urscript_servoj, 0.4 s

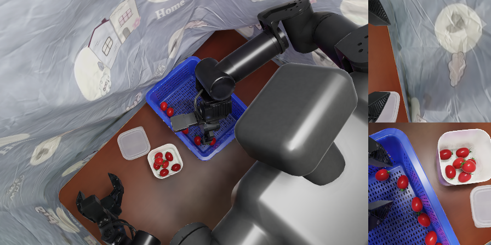R joints -46 -30 87 -102 -81 64 -33, 227 -35 124, 0 14 -99, 86 -50 -7, 57. L joints 25 7 21 -102 -2 15 -33, 372 342 174, 79 -20 -58, -24 -97 1, 103. Camera 122 172 1273, 15 -16 -98, -73 -68 0
servoj([-0.7976, -0.5226, 1.5219, -1.7725, -1.4198, 1.1140, -0.5808]) # right
rq_move(113) # right
servoj([0.4320, 0.1163, 0.3643, -1.7864, -0.0390, 0.2671, -0.5828]) # left
rq_move(0) # left

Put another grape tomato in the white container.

servoj([-0.7846, -0.4982, 1.5607, -1.7061, -1.3428, 1.0678, -0.5144]) # right
rq_move(114) # right
